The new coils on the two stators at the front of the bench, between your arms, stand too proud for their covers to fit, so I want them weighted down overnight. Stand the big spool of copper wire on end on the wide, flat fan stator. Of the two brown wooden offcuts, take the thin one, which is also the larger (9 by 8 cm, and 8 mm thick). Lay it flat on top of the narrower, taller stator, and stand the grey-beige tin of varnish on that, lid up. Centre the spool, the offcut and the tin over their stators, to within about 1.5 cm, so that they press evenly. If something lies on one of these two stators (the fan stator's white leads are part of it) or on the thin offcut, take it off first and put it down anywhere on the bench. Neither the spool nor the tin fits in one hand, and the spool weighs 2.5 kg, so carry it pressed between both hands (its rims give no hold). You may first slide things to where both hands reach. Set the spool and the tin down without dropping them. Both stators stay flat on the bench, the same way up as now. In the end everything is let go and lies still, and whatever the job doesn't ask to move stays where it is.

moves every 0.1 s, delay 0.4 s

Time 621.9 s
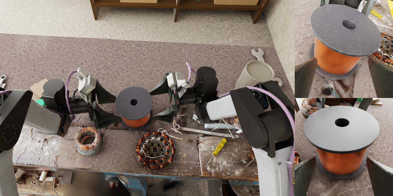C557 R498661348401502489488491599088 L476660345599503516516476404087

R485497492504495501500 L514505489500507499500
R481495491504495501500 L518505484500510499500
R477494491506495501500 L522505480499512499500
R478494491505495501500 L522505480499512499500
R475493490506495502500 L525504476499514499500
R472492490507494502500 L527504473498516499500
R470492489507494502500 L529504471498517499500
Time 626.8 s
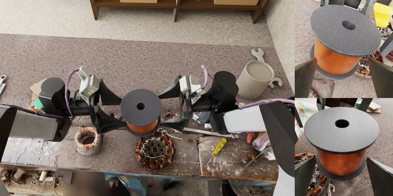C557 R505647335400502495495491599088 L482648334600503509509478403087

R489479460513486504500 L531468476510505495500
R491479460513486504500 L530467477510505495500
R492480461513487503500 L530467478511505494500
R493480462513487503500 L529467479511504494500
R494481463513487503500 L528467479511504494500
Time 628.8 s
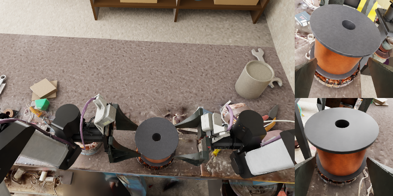C557 R516652312400502504504490599088 L493652313600502500500479402087

R490514480499488500500 L513509491498502501500
R490515479498488499500 L513511490497502501500
R490517478498488499500 L512514489496502502500
R490515478499488499500 L513514489497503502500
R489515478500487499500 L512513489497503502500
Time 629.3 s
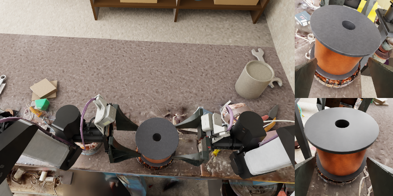C557 R517652312400502504504490599088 L494653313600502500501478402087

R488514478500487500500 L513513489497503502500
R488514478500487500500 L513513489497503502500
R488515478499487499500 L514513489498503502500
R500500500500500500500 L500500500500500500500
hold
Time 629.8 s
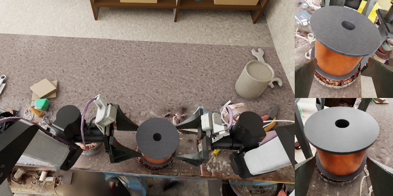C557 R517653312400502505504492600088 L494653313600502501501478403087

R500501499 L500500499
R500503498
R501503498
R502504498
R502505498
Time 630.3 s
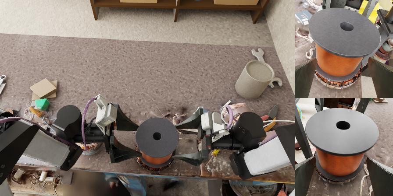C557 R517653313400502506506494600088 L494653314600503502502477403087

R503506498
R503507499
R504508499 L499500498
R504510499 L499500498
R505511499 L499500498
R505512500498498499500 L499500498
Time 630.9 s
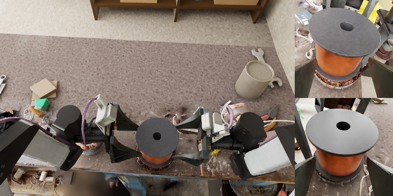C557 R517652313400501506506492600088 L494653314600503502502477403087

R505513499496498499500 L499500498
R504513499497498499500 L499500498
R504513500496498499500 L499501498
R504513500496498499500 L499501498
R504512500496499499500 L499501498
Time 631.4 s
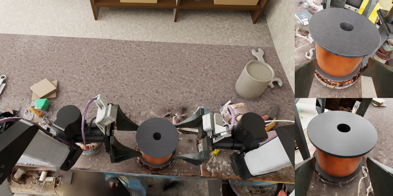C557 R517651313400501505505489599088 L494653314600503502502477403087

R503511499495500499500 L499501498
R503509500495501499500 L499502498
R503509500495501499500 L499502498
R502507500496501500500 L499502498
R501504501497502500500 L499502498
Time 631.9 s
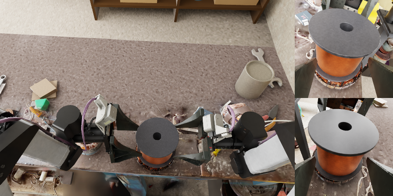C557 R517652313400501503502488599088 L494653314600502502502478403087

R501502501497502500500 L499502498
L499502499
L499502499
L499502499
L499502499
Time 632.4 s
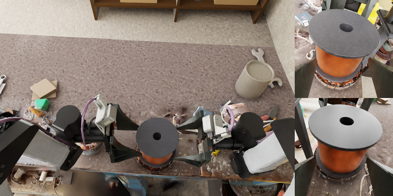C557 R518655312400501502501491600088 L494653314600502502502478402087

L499502499
L499502499
L499502499
L499502499
L499502499
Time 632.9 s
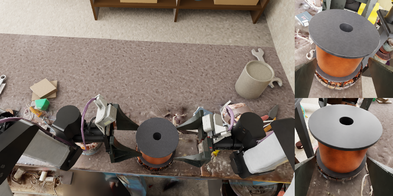C557 R518655312400501502502493600088 L494653314600502502502478402087

L499502499
L499502499
L499502499
L499502499
L499502499
R506499502 L492502503
R512498502 L484501506
R522496509501503500500 L476492511501499499500
R530493514502507500500 L470483517503497499500
R528485518503509501500 L474471527505491498500
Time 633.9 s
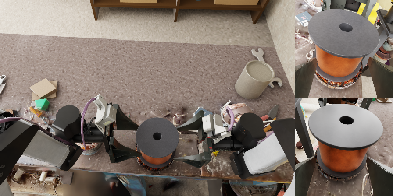C557 R518655312400501502502493600088 L494653313600502501501479402087

R522480519503510500500 L481464533506486498500
R514482514501508500500 L489469533506486498500
R513476519502511500500 L488479533502484500500
R513472525502515499500 L485489534499482502500
R511477522501512499500 L478490539497478504500
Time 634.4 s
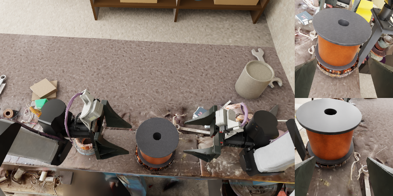C557 R527653318401501514514493599088 L485648314600501497497479402087

R507482518504508500500 L473489545498474505500
R505489514504505500500 L469486551500472506500
R503492511503503500500 L467486554500471507500
R503494509 L465488553500471508500
R503494508 L464490551499471509500
